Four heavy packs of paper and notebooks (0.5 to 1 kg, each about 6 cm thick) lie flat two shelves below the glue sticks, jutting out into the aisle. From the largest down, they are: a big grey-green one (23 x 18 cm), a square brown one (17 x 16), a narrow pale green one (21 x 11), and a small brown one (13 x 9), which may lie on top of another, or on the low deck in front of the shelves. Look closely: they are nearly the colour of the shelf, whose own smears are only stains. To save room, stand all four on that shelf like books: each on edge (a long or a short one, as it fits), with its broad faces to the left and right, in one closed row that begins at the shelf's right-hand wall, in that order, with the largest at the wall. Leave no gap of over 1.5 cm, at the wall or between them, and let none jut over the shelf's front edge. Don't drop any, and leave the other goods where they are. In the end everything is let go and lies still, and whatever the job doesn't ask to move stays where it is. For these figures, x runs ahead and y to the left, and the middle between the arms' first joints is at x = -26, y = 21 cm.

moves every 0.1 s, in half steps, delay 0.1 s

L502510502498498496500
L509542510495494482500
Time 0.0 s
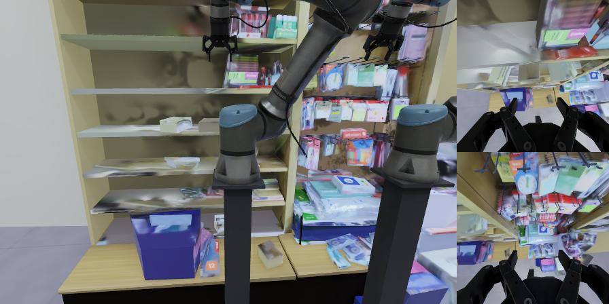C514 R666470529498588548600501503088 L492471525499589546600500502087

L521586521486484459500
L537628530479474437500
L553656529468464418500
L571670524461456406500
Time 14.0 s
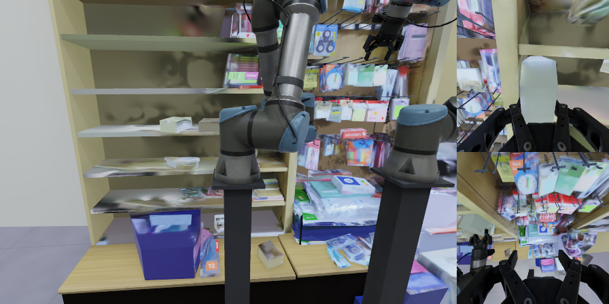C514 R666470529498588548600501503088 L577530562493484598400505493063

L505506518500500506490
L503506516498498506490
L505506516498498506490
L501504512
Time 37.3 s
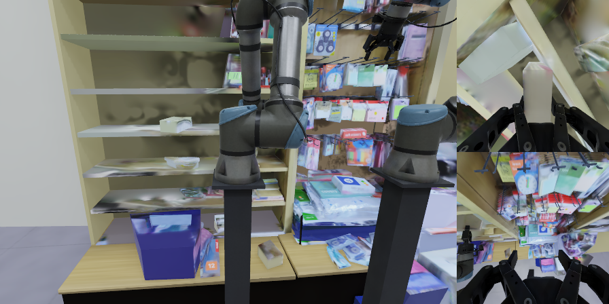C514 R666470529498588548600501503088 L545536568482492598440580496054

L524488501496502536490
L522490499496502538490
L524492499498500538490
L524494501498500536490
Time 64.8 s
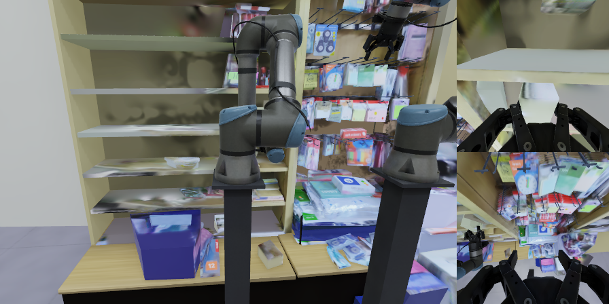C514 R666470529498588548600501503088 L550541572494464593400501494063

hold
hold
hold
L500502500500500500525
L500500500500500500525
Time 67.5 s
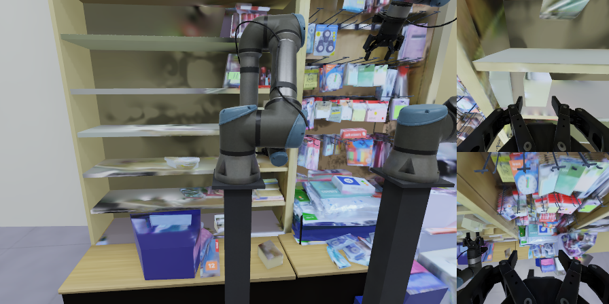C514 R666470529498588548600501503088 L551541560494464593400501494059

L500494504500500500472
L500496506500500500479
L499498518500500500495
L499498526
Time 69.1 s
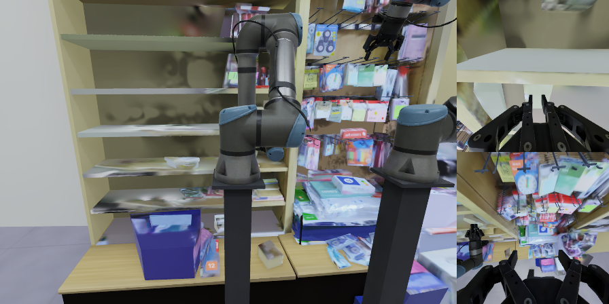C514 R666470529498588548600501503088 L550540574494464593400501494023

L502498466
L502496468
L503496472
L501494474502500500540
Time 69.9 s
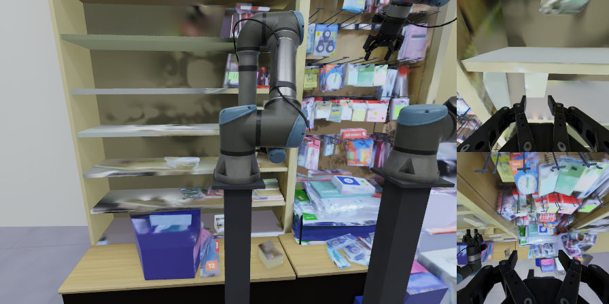C514 R666470529498588548600501503088 L550539564494464593400501494058

L497492484500500500522
L497494484500500500509
L497496488
L495488486
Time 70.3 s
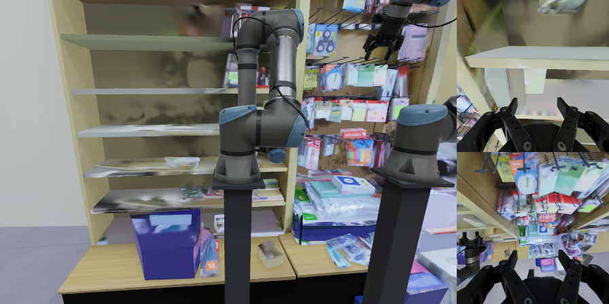C514 R666470529498588548600501503088 L549538561494464593400501494087

L489482485
L485476481
L487476483
L491486490
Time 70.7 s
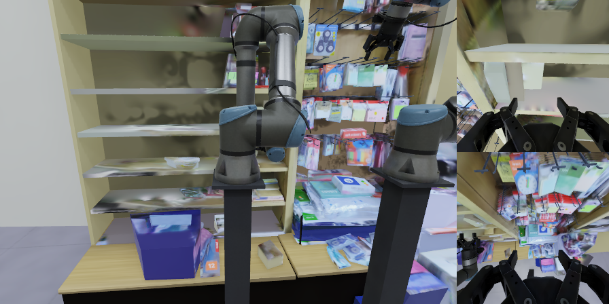C514 R666470529498588548600501503088 L548535558495464593400501494087

L496492496
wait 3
L494500502500498500500
L480500507500496500500
L453500514500490500500
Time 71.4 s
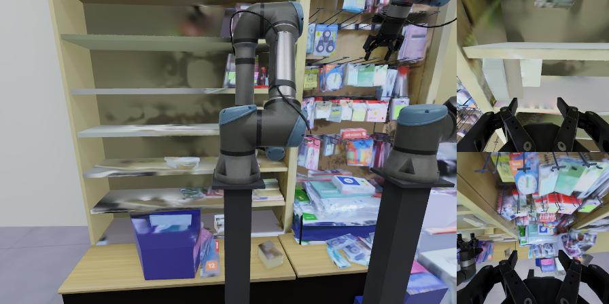C514 R666470529498588548600501503088 L546534558494464593400501494087

L427500520500486500500
L403500521500482500500
L379500522500478500500
L357500519500474502500
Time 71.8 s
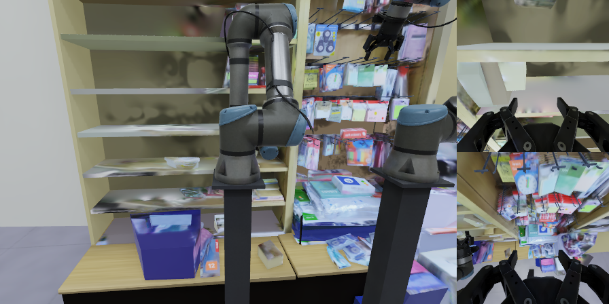C514 R666470529498588548600501503088 L532534561486464592401501485087

L337500514500470502500
L322500503500468502500
L308502492500466500500
L297502478500464502500
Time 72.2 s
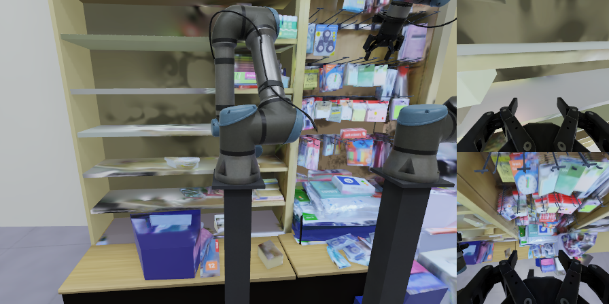C514 R666470529498588548600501503088 L503534563469464588406500467087

L290504461500462502500
L285504441498460502500
L286504423498458500500
L289504405498458500500
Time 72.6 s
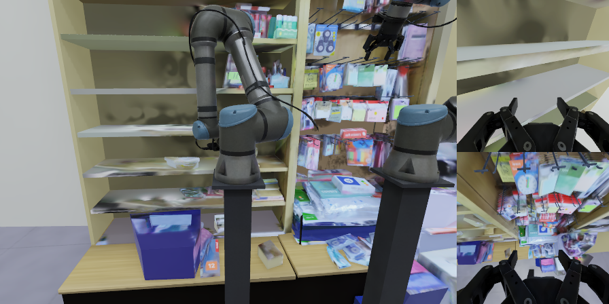C514 R666470529498588548600501503088 L464534555449464578417499445087

L297502388500458500500
L306504370498458500500
L321504357498458500500
L335506348498460500500
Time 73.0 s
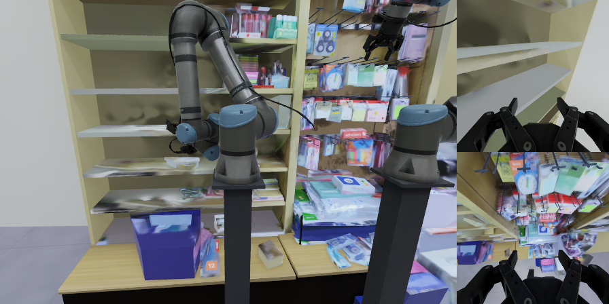C514 R666470529498588548600501503088 L428535534430465562434498425087

L352504340498460500500
L370506337498462500500
L388506338498464500500
L406504341498466500500
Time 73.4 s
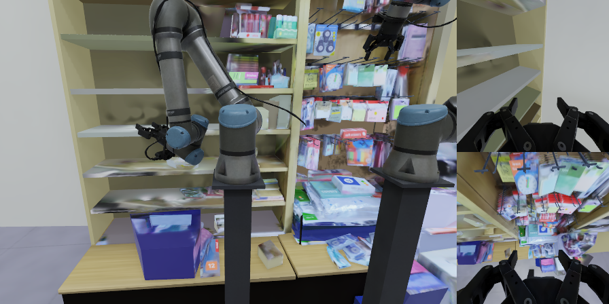C514 R666470529498588548600501503088 L401535506417465543455497411087

L424506348498468498500
L439504359498472498500
L452504375500476498500
L463502392500478500500
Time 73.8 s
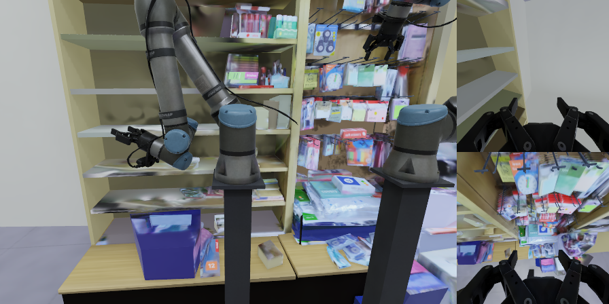C514 R666470529498588548600501503088 L388536479410466527473496404087

L474502413500482500500
L485502435498488500500
L492502462500494498500
L497500484
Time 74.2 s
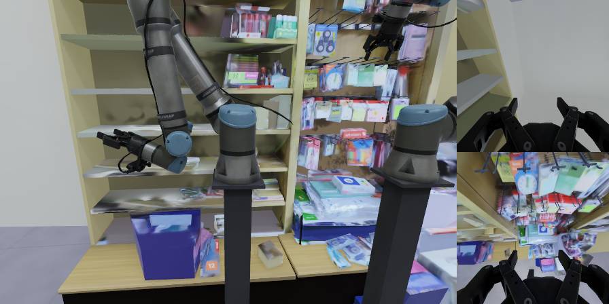C514 R666470529498588548600501503088 L383537464407467517483496402087

hold
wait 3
R496506504498498498500
R485520517494490494500
R468544534489478485500
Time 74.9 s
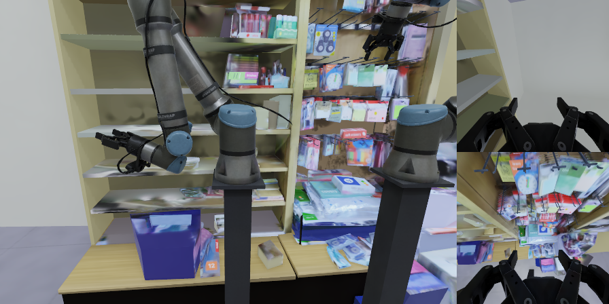C514 R666470529498588547600500504088 L383537462407467517483497401087

R449568550483464479500
R431594559479452473500
R415616564476444469500
R401638561472434465500
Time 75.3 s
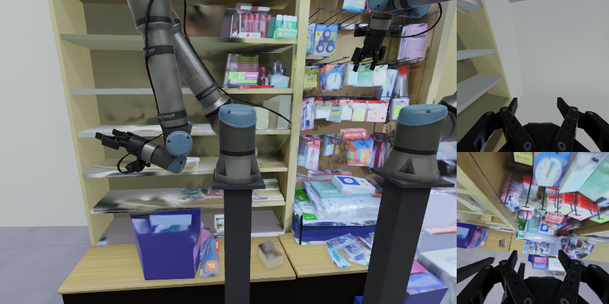C514 R656483538500593538595488528088 L383537462407467517484497401087

R391654555466426460500
R386670542462418458500
R385680526462416458500
R385688508460412458500
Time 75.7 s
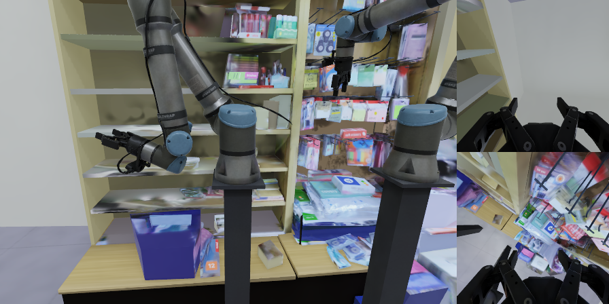C514 R637511547511598519567479571088 L383537462407467517484497401087

R392690491458412460500
R403688477456412460500
R418682464458416462500
R434670453458418464500
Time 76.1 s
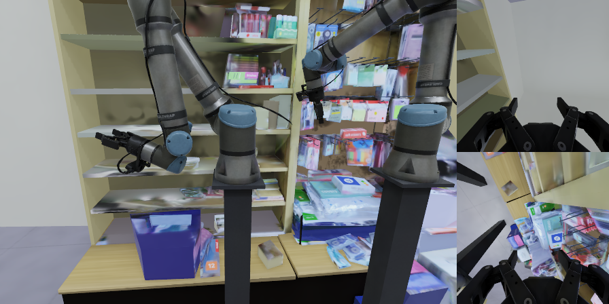C514 R618546546529596504514491599088 L383537462407467517483497401087

R449656447460424466500
R463638446461434470500
R474616451467444472500
R486594457473454479500
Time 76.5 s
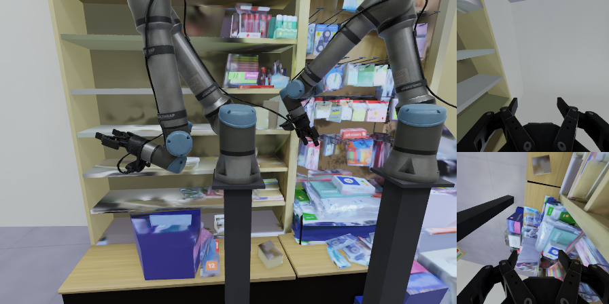C514 R609573537548588499470517594088 L383537462407467517483497401087

R492568468479466483500
R497542480487480489500
R498518492494490496500
R500504498
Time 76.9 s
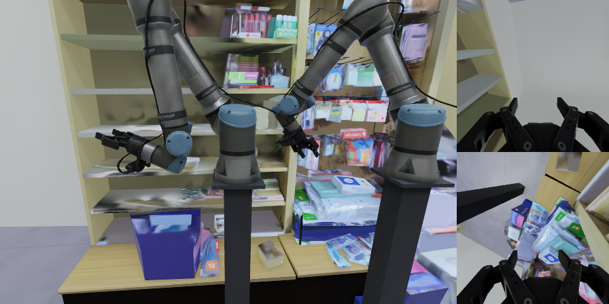C514 R607585531556583499455532583088 L383537462407467517483497401087

hold
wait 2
R496504502
R484516505496496502500
R465534512492488506500
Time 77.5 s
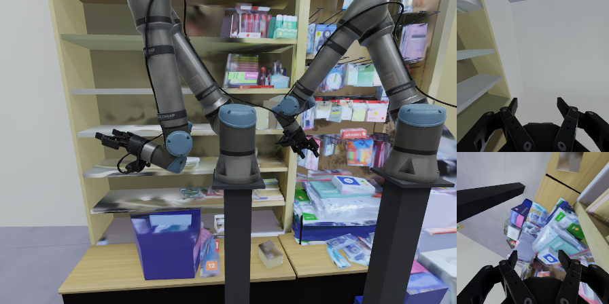C514 R607585531556583499453532582088 L383537462407467517483497401087

R445552519488480509500
R431570525483474513500
R417588526481470515500
R407606527479464517500
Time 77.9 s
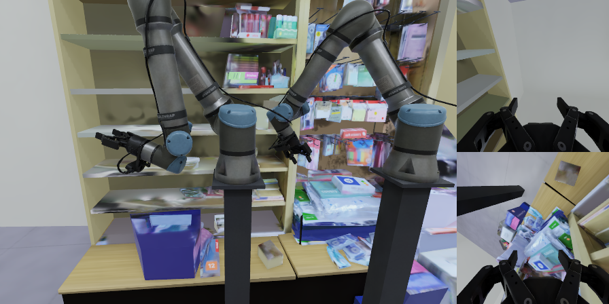C514 R597595535551586499441535573088 L383537462407467517483497401087

R400622529479460519500
R397634527477454521500
R397646525477450521500
R397656519479446523500
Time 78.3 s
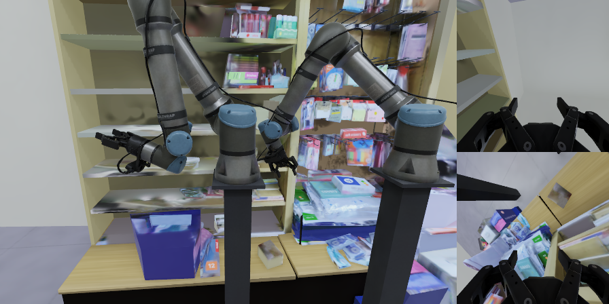C514 R579617540540592499421535550088 L383537462407467517483497401087

R403664515481444523500
R411668510481442523500
R420670504483440523500
R430668498485440523500
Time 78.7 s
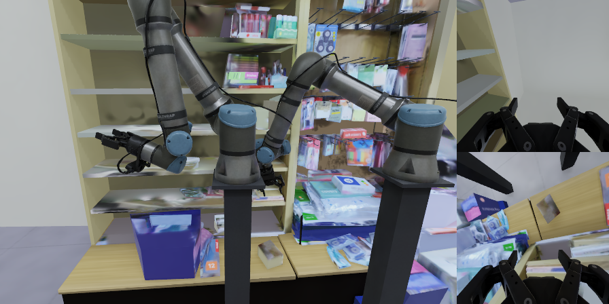C514 R561646543527596500405526514088 L383537462407467517483497401087

R442662491489442523500
R453654486491444522500
R465644480493446520500
R473630479495450518500
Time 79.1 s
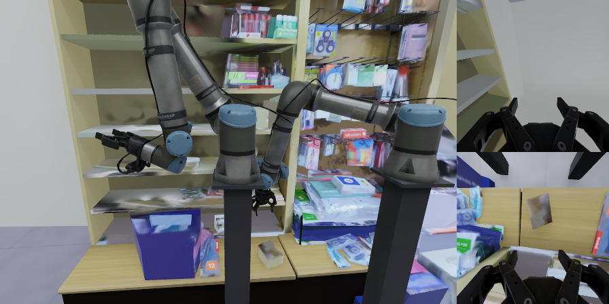C514 R551675542512599500403512477088 L383537462407467517483497401087

R483614479497456516500
R489598479499462514500
R495580480499468510500
R497558484500476508500
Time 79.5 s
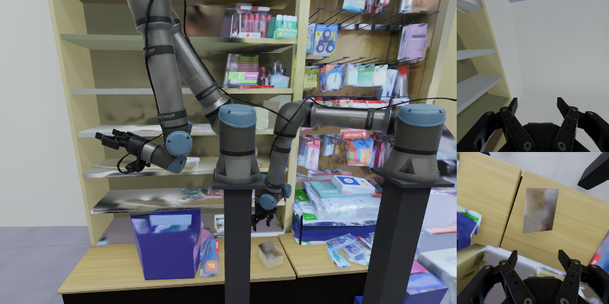C514 R547695538502600501412503452088 L383537462407467517483497401087

R499534490500486504500
R500516494
R502506498
hold
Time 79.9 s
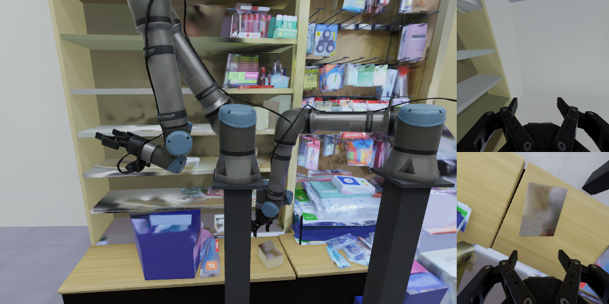C514 R547701536500600501417500445088 L383537462407467517483497401087

hold
hold
R504514498500500500464
R506524496500500500464
R506532494498502500465
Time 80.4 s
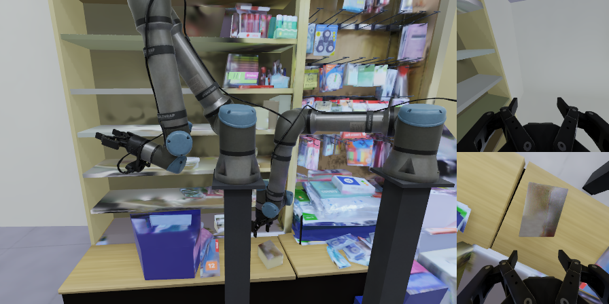C514 R547702536500600501417500444079 L383537462407467517483497401087

R506526494498502500482
R502526496
R502528498
R500534500
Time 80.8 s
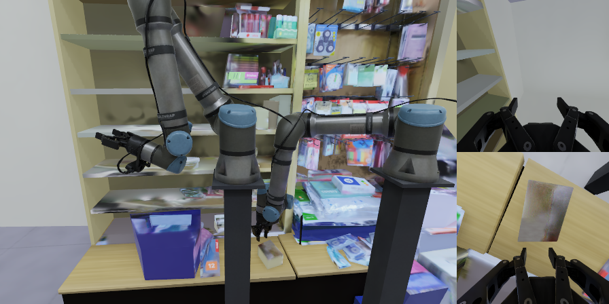C514 R548707536500600500416500445052 L383537462407467517483497401087

R502534498
R502528500
R502520496
R504516494
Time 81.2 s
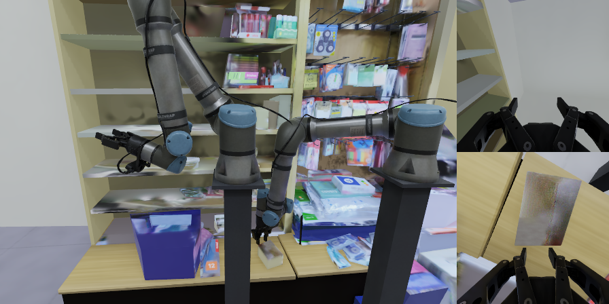C514 R548712536500600500416500445052 L383537462407467517483497401087

R507516488
R507518488
R506514490
R502512494
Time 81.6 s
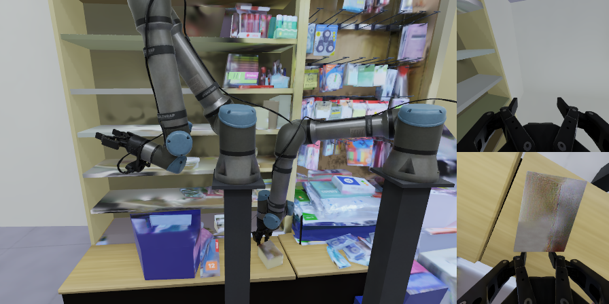C514 R549715534500600500416500445052 L383537462407467517483497401087

R511506489500506500500
R519504483500514500500
R529500477500520500500
R521498483500518500500
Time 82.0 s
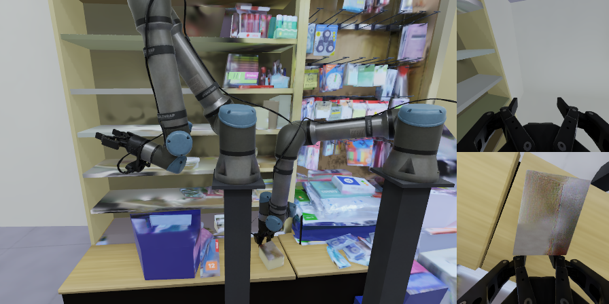C514 R552716532500600500414500450052 L383537462407467517483497401087

R519498483500518500500
R519498481500520500500
R523498477500522500500
R519498481500518500500
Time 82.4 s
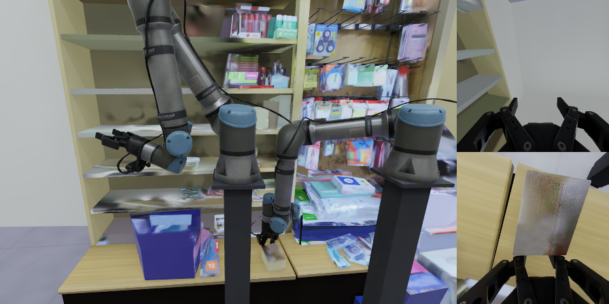C514 R556717529500600500408500461052 L383537462407467517483497401087

R517498481500518502500
R517498479500518502500
R519500473500522500500
R517500477500518500500
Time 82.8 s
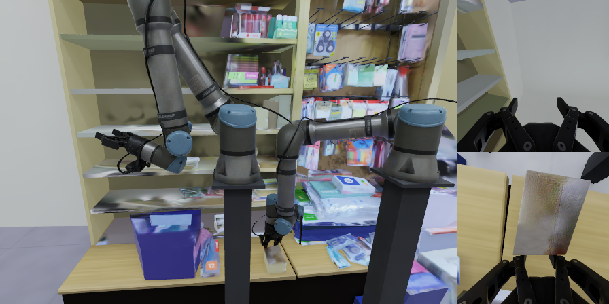C514 R559716525499600500404499472052 L383537462407467517483497401087

R517500477500518500500
R519500475500518500500
R520502469500520500500
R517502473500518500500
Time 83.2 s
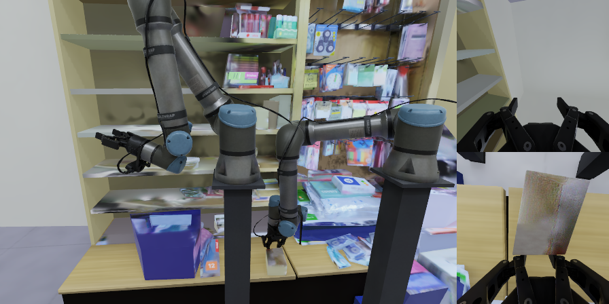C514 R562716521499600501401500484052 L383537462407467517483497401087

R515502473500518500500
R515502471498520500500
R516502469498520500500
R513500473498518500500
